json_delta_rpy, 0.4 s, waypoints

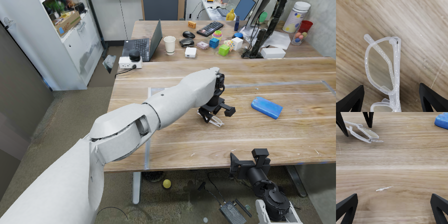R 442 -240 36, 92 2 -40, 1 -100 -2, 89. L 642 -144 30, -13 -11 -98, -70 72 2, 68. Camera 161 61 665, 63 0 -78, 0 -100 0

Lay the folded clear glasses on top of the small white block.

{"right": {"position": {"x": 0.1, "y": -0.1, "z": 0.0}}, "left": {"position": {"x": 6.0, "y": 1.7, "z": -8.3}, "rotation": {"roll": -0.6, "pitch": -0.8, "yaw": 0.3}, "grip": 0.76}}
